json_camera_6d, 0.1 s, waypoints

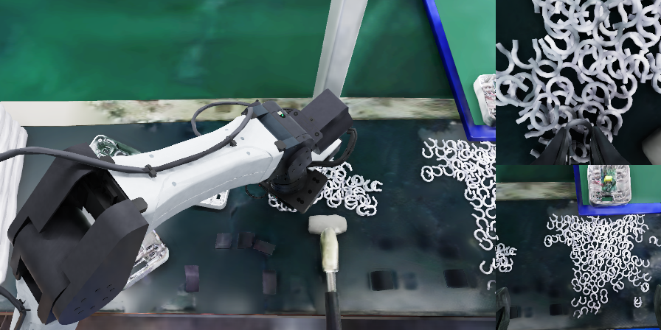R 379 -56 466, 4 -4 100, 100 1 -4, 98. L 73 44 736, 17 31 94, 77 55 -32, 17. Camera 712, -2 -43 -90
{"right": {"position": [0.379, -0.056, 0.466], "rotation": [0.006, -0.999, -0.043, 0.999, 0.008, -0.037], "gripper": 0.098}, "left": {"position": [0.073, 0.044, 0.736], "rotation": [0.613, -0.776, 0.147, 0.772, 0.550, -0.319], "gripper": 0.017}}

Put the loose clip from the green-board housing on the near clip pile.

{"right": {"position": [0.379, -0.056, 0.466], "rotation": [0.006, -0.999, -0.043, 0.999, 0.007, -0.037], "gripper": 0.098}, "left": {"position": [0.074, 0.042, 0.734], "rotation": [0.620, -0.771, 0.143, 0.767, 0.559, -0.315], "gripper": 0.010}}
